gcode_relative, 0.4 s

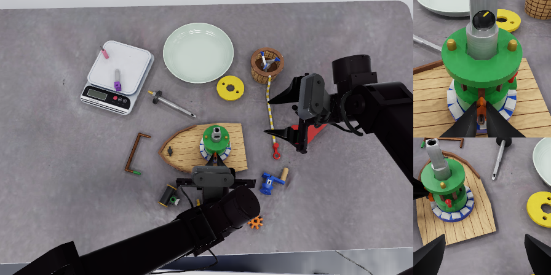R 399 -133 142, 14 75 -64, 98 -19 0, 71. L 322 -8 70, 86 -2 -50, -2 -100 0, 8. Camera 148 13 748, 32 0 -95, 0 -100 0

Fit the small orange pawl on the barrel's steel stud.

T1 G91 G1 X0.0 Y0.0 Z0.0 A0.0 B0.0 C0.0 S69.7
T2 G91 G1 X-1.2 Y-4.6 Z-0.8 A13.4 B-0.3 C-0.8 S0.0
